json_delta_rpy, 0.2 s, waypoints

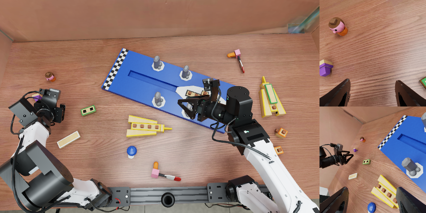R 297 -63 256, 50 79 -37, 43 -59 -68, 57. L 369 453 97, 72 4 -69, -18 -95 -25, 55. Camera 32 32 909, 36 -1 -93, -4 -100 0

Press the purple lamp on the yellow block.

{"right": {"position": {"x": 0.2, "y": 0.0, "z": 0.3}, "rotation": {"roll": 0.0, "pitch": -0.1, "yaw": 0.0}}, "left": {"position": {"x": 7.6, "y": 30.5, "z": 2.6}, "rotation": {"roll": -5.4, "pitch": -4.4, "yaw": 6.5}}}
